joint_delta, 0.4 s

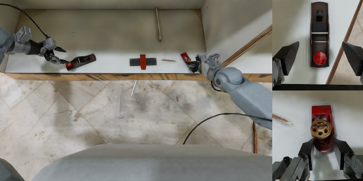R joints -53 41 -11 84 50 -22 0, 513 -285 124, 61 24 -75, 36 -93 0, 30. L joints 23 -31 20 -55 -18 1 67, 510 417 211, 21 -49 -85, -92 -40 0, 69. Camera 114 36 927, 27 0 -96, 0 -100 0

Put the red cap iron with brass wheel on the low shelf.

R504504498493498501499470 L500500500500500500500501
